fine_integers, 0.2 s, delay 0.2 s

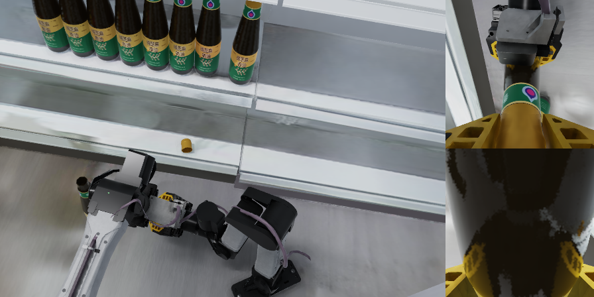R 293 -6 108, 70 70 -17, 71 -62 34, 61. L 249 29 263, 27 -24 -93, -75 56 -36, 32. Camera -130 81 1108, 46 -30 -84, -41 -91 10
29342,-597,10804,-18654,-11985,-18155,6135,24941,2862,26271,-13161,26527,-5140,3247

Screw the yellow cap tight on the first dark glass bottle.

29443,-653,10788,-18634,-11990,-18387,2064,25258,2606,26384,-13114,26439,-5338,6032
